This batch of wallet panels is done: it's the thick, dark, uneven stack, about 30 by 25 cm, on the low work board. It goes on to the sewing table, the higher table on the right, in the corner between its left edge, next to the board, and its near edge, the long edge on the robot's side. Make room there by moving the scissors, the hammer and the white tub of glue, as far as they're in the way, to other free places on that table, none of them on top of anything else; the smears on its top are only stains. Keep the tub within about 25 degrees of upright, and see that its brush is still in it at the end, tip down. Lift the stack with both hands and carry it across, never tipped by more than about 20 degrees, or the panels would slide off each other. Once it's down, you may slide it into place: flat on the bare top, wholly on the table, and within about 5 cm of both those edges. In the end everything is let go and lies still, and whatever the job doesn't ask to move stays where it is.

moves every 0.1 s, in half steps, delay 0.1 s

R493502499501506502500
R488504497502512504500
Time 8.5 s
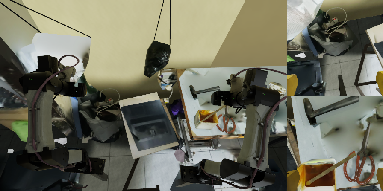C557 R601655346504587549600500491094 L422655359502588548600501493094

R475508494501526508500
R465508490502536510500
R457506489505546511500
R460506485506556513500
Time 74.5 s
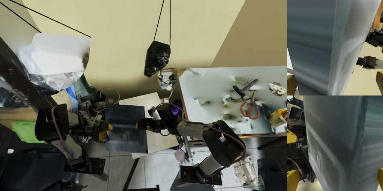C557 R503716337419558511559579518094 L458723333592539509538408509094

R483470510509496511500 L491510528505508496495
R483470510509496511500 L488512541508510494495
R484472509509496511500 L487512543510512493491
R487476510509498509500 L490512535510512493491
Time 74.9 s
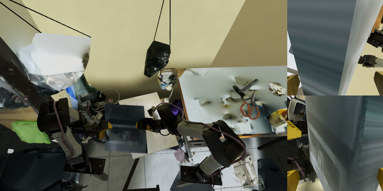C557 R502715337418556510557580519094 L457725337593536505536407508088

R491480509507500506500 L492506526508510494491
R495486509505500502500 L494502516506506495491
R498492510 L495498509505504496491
R500494509 L497498503504502498491
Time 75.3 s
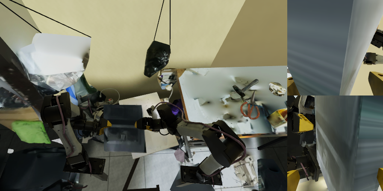C557 R501713338416553510553582522094 L456727341594534502534406502074

R501498508 L499498503502500499491
R502498510 L497496503499500498491
R502498510 L498494505499498498491
R502498510 L500492504498498496491
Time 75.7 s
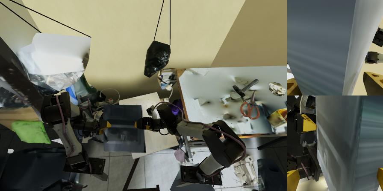C557 R500713338415553510553582522094 L455728341594535501535406500061

R502498510 L500492504498498496491
R501498508 L502490505498498495491
R501496508 L502490505498498495491
R501496508 L502490505498498495491
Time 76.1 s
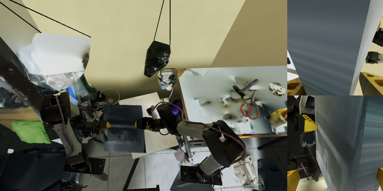C557 R501713338416553510554582522094 L455728341594535502535406500053

R501496508 L502490505498498495491
R501496506 L502490505498498495491
R501496506 L504492505498498496491
R501496506 L504492505498498496491
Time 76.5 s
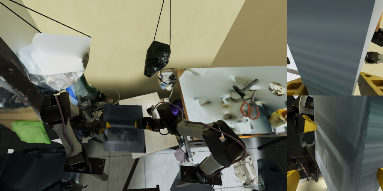C557 R501713338416553510554581521094 L455728341594535502535406501049

R501496506 L504492505498500496495
R501496506 L504492505498500496495
R507502510503512497500 L504492505498500496495
R515510513501522493500 L504492505498500496506
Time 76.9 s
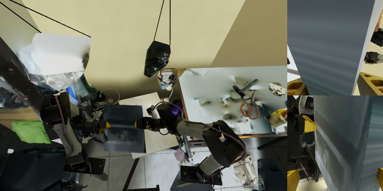C557 R501713338416553510554581521094 L455728341594535502535406501048

R524518518501536488500 L504494505
R534524522501548484500 L504494505
R539528522501550484500 L504496505499500494500
R545534521497550484500 L503498503501500493500
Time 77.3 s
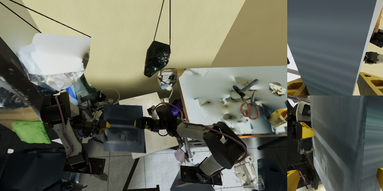C557 R500712340419555522559579516094 L455727341594534502534406501048

R542542525493540484500 L503504503501500488500
R539548528491530484500 L503508503502500486500
R534550531491520484500 L504510500503500483500
R529554535489516485500 L504510500504502485500
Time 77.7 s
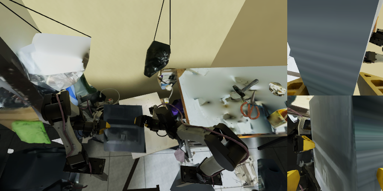C557 R501712343422555531560579512094 L455728341595530502530405500048

R529550531490514487500 L504508500505502487500
R530544522492514486500 L503508501504502489500
R518536510493510490500 L503506501503502492500
R502528505494508492500 L504504500503502492500
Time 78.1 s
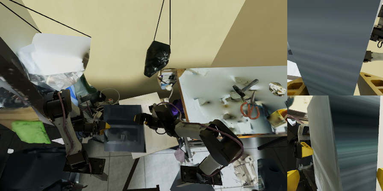C557 R501714347423555532561579510094 L455730341597524503524403498048

R489522505495506494500 L504502500
R479518503494506496500
R466512502497504497500
R454502501499500503500 L503502501
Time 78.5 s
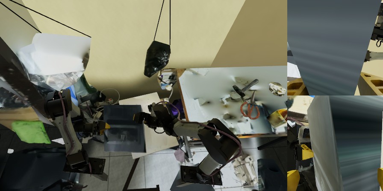C557 R499715348424557533562578508094 L455730341598521503521402498047

R452494500501498506500 L502506499
R448484497503494512500 L502510499
R452474496505492515500 L502506499502506505506
R452464496507490516500 L503500501501506508500
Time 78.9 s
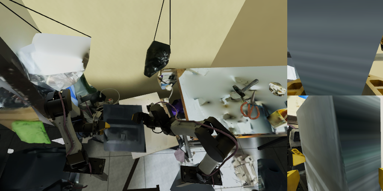C557 R499718349429561535566575505094 L455728341598518505518402500045

R452456496509490520500 L504486500500504511500
R450448496512488521500 L505472502500504513506
R449438499513488525500 L508458503497502512500
R448426502515488528500 L511450504494502511500
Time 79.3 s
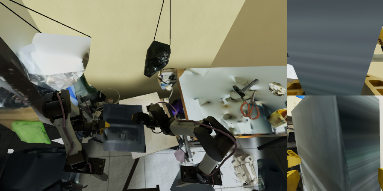C557 R499719350429562535567574504095 L455725342597523505523403499044

R447416504518488529500 L512442503493500508500
R445408505520488530500 L514436502489498505506
R444402508521488532500 L514434502488496503500
R444396508522488534500 L516434501485496500500
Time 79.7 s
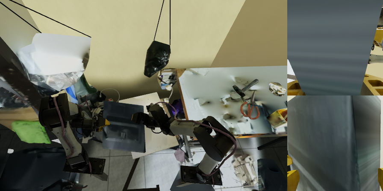C557 R498719350429562535567574504095 L455718343595531505531405498042

R445396510522488534500 L515448500483496497506
R446386507522488534500 L514450496484496494500
R446374507522488534500 L512450497486496493500
R448364506522488534500 L510444498488496492506
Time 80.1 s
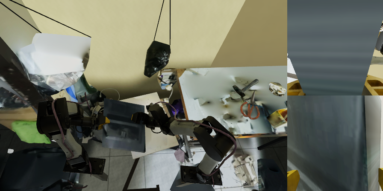C557 R498718350429562535567574504095 L456714343594534505534406501041

R450356505522488534500 L511438500490498492500
R450360505525488535500 L510448502491498491500
R450360505525488535500 L510450502493498490506
R449364503525488535500 L510452502493498490500
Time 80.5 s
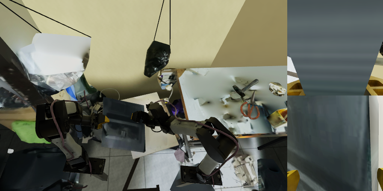C557 R498716350430562534567574504095 L456710342594534504534406503040

R450368505525488535500 L510456502496498491500
R448372506525488535500 L511460504496498491500
R448376506525488535500 L511464504498498490500
R450378505525488535500 L511466504498498490500
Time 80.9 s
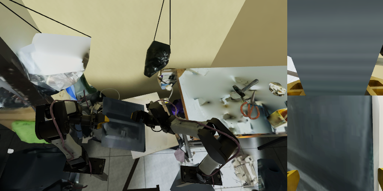C557 R498714350430562534567574504095 L456709342594534504534406503039

R450378505525488535500 L511466504498498490500
R451378507526488537500 L511466504498498490500
R451378507526488537500 L511466504498498490500
R451378507526488537500 L509466505498498490506
R451378507526488537500 L509466505498498490500
R451378507526488537500 L510466507498498490500
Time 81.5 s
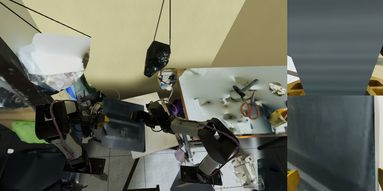C557 R498714350430563534568574504095 L456709342594535503534406504038

R451378507526488537500 L510466507498496490500
R452392504522488534500 L510468507500496489500
R455408503520488530500 L511468506500496489500
R461430500516490526500 L510470507499496487500
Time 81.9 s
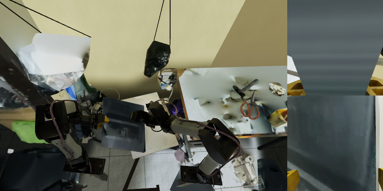C557 R498714349430563534567574504095 L456709342594535503534406504038

R463450497512490521500 L510472507500496487500
R469468494507490516500 L510472508500494485500
R473486493504490514500 L510474508500494485500
R487492495502492510500 L510474508500494485500
R501498497501496508500 L510474508500494485500
R516502501502498504500 L512476508500494485514
R530510504501500502500 L515478509500494485506
R537514505 L519488509501494484506
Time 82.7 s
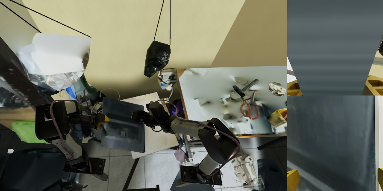C557 R498714349429562533567574504095 L456709342594534503534406503049

R544518504 L522494510500494485500
R550522504502500499500 L525502513500494485510
R554528502 L525508515501494484507
R552534498 L524512518502494486508
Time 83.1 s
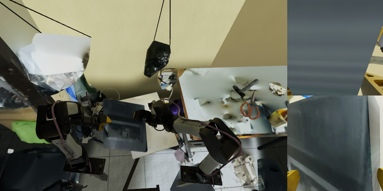C557 R501713351426559532563577506095 L459712341594534502534406503057

R550538495497502493500 L523514521504494485505
R548542494496502491500 L521512521504494485506
R545544493495504489500 L521512521504494485500
R539546489494504487500 L520510520505496487500
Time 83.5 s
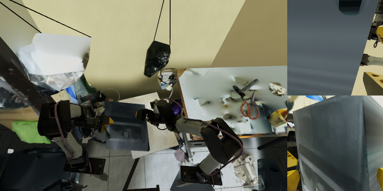C557 R503713352423556532561579509095 L461717341594533503533406504065

R539546489492506486500 L518508516505498487500
R536546488492506486500 L513510514504498489500
R536546488492506486500 L511512510505498491500
R535546486492506486500 L508512507503500497505
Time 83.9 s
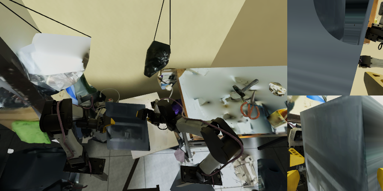C557 R504713352423556532561579510095 L462722342594533504533406504065

R535546486492506486500 L506516504502500499505
R535546486492506486500 L495512504501502502505
R536546488492506486500 L487510506502502505500
R536546488492508486500 L487508506502502505500
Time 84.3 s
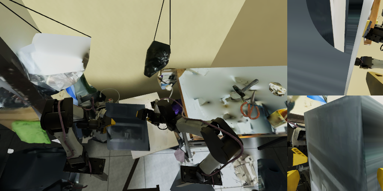C557 R504712352423555532561579510095 L462723342594533504532406505071

R536546488490508487500 L483510506501502508500
R536546488490508487500 L479512507502502510500
R536546488490508487500 L476514509501502513500
R536546488490508487500 L476514509501500513500
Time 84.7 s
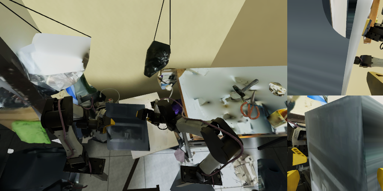C557 R504712352423555532561579510095 L461723342594533503533406505072

R538548487490508487500 L476516506502502514505
R535546486489506485500 L476518506500502515505
R529542487490506487500 L478518505502502514500
R525534493492506486500 L482518504501502513500
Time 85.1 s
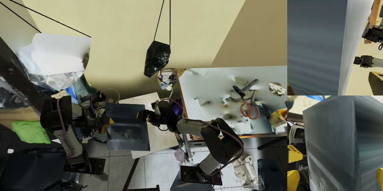C557 R505714351423556532561578510095 L459723343594534504534406504076

R525534493492506486500 L486518502501502513500
R525534493492506486500 L488518503501502513500
R525534493491506489500 L486518504500502511500
R525534493491506489500 L486518504500502511500
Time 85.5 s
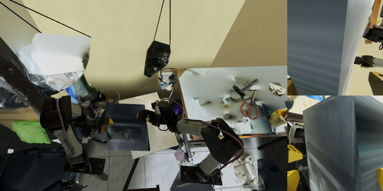C557 R505714351423556532561578510095 L459723343594534503534406504076

R524534494491506489500 L486518504500502511500
R522530495492506488500 L487516506500502511500
R522530495492506488500 L487516506501502513500
R522530495492506488500 L487516506501502513500
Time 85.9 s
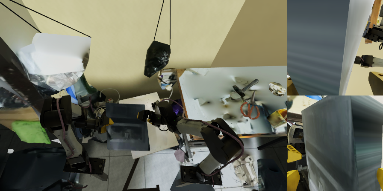C557 R505714351424556532562578509095 L459723343594535503534406504076

R522530495492506488500 L487518506501502513500
R521530493493506490500 L487516506500502511500
R517526494493504490500 L487516506500502511500
R515522495494504492500 L487516506500502511500
R514518498495504494500 L487516506500502511500
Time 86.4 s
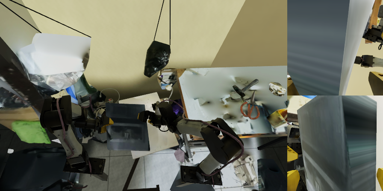C557 R506716350425558532563577508095 L459723343594535503534406505076

R513516499495504494500 L487516506500500511500
R513516499495504494500 L487518506500500511500
R513516499495504494500 L487518506500502511500
R513514499496504495500 L487518506500502511500
R513514499496504495500 L487518506500500511500
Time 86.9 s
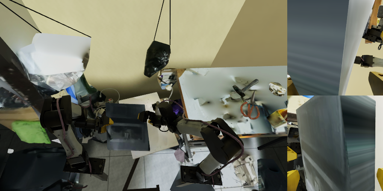C557 R506716350426559532564577507095 L459723343594535503534406505076

R511514500496504495500 L487516506501500513500
R510514498496502495500 L487516506503502512500
R510512498496502495500 L487516506501500513500
R508512499496502495500 L487516506503500512500
R508512499 L487516506503500512500
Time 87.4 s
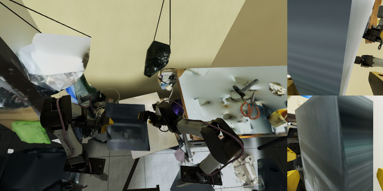C557 R507717350426559531564576507095 L459723343594535503534406505076

R508510499 L487516506503500512500
R506510499 L487516506503500512500
R506510499 L487516506501500513500
R506510499 L489514505502500510500
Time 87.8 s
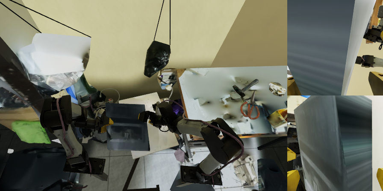C557 R507717350426560531564576507095 L458724343593536503536407504076

R506510499 L493510503501500506500
R506510499 L495506502
R506510499 L495506502
R506508499 L495504502
R506508499 L495504502
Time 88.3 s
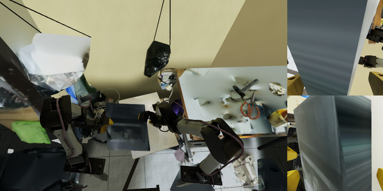C557 R507717350426560531565576506095 L458724343593538503537407504076

R504506500 L496504502
R503506501 L496504502
R502504499 L496504502
R502504499 L496504502
R502504499 L496504500501500502495
R502504499 L495506498500500500495
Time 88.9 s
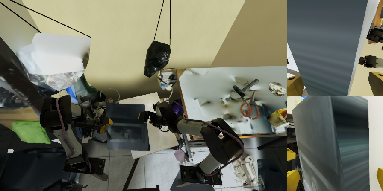C557 R508717350427561531565576506095 L458724343593538503537407504075

R502504499 L494506496501500497495
R502504499 L493506494500500496495
R502504499 L497504493499500494495
L498502495499500494495
